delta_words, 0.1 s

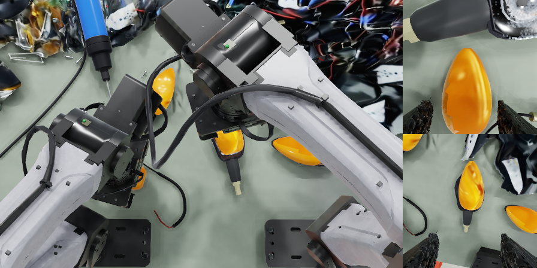R 32 739 174, 0 100 -1, 96 0 27, 53. L -126 864 113, 0 100 -1, 27 1 96, 55. Camera 882, -1 98 20, 100 1 0

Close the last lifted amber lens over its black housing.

R right 1 tipaway 0 open 1 L right 1 up 2 away 2 tipaway 1 open 1
